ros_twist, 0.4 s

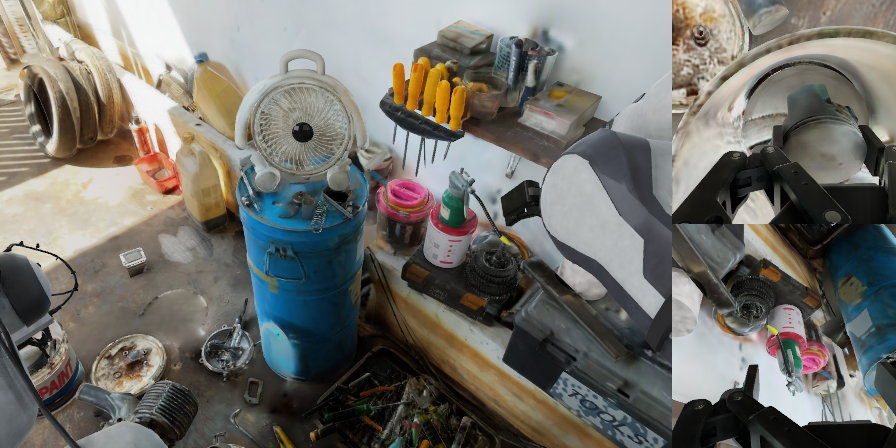R 351 -300 739, 49 3 -87, -2 100 2, 88. L 513 690 137, -8 -10 -99, -76 65 0, 59. Camera -110 5 1150, 74 -4 -67, -3 -100 2

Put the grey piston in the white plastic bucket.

right_twist: {linear: {x: 0.000, y: 0.000, z: 0.000}, angular: {x: 0.00, y: 0.00, z: 0.00}}
right_gripper: {position: 0.088}
left_twist: {linear: {x: 0.000, y: 0.000, z: -0.022}, angular: {x: 0.01, y: 0.00, z: 0.00}}
left_gripper: {position: 0.018}
